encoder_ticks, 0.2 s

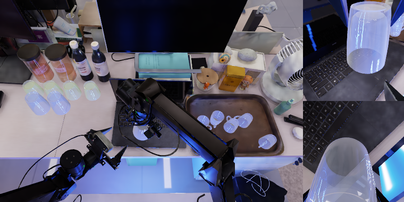R joints 45 118 120 -86 4 95, 296 -17 168, 11 1 -99, -76 -64 -9, 62. L joints -38 69 11 50 5 10, 259 78 130, 70 -69 -19, -71 -69 -12, 87. Camera -4 -29 847, 51 -3 -86, -1 -100 2
2557,3387,3412,1070,2096,3129,62,1614,2833,2168,2612,2110,2165,87

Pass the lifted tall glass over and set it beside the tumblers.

2573,3399,3426,1077,2102,3155,21,1608,2837,2173,2616,2124,2173,87
